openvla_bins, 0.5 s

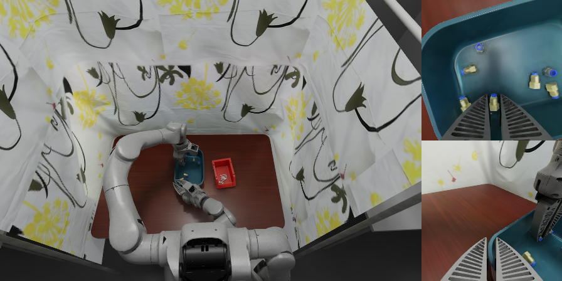R -187 233 1314, -66 -25 71, 64 -68 35, 12. L -163 132 1430, -2 55 84, -21 82 -54, 17. Camera 1289, 1 -55 -83

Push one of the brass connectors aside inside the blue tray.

128 128 128 128 128 128 18 134 135 124 128 127 128 60
